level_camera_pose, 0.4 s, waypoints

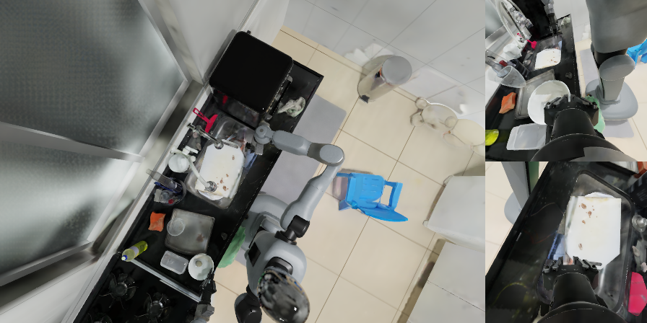R 39 1444 172, -26 94 -20, -96 -23 16, 31. L -170 1342 -512, 11 74 67, 83 30 -47, 8. Camera 1572, 0 100 8, 100 0 0
R510861293474594480404477516031 L458836122511574567583530453008

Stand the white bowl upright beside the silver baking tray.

R510865298475596484404478517026 L455840112501574567588531465000
